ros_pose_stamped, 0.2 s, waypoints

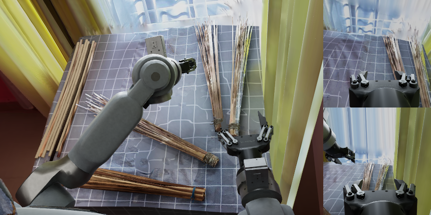R 448 -175 161, 96 14 -23, 14 -99 1, 78. L 656 5 122, 73 -1 -68, 9 -99 11, 69. Camera -11 -189 858, 55 25 -79, 13 -97 -21
right_pose: {position: {x: 0.4483, y: -0.1746, z: 0.1610}, orientation: {x: -0.782, y: -0.058, z: -0.619, w: 0.042}}
right_gripper: {position: 0.0779}
left_pose: {position: {x: 0.6558, y: 0.0047, z: 0.1223}, orientation: {x: 0.915, y: 0.063, z: 0.397, w: 0.032}}
left_gripper: {position: 0.0695}

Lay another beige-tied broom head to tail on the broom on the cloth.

right_pose: {position: {x: 0.4383, y: -0.1876, z: 0.1581}, orientation: {x: -0.780, y: -0.033, z: -0.624, w: 0.028}}
right_gripper: {position: 0.0783}
left_pose: {position: {x: 0.6576, y: -0.0452, z: 0.0939}, orientation: {x: 0.931, y: 0.085, z: 0.354, w: 0.023}}
left_gripper: {position: 0.0689}
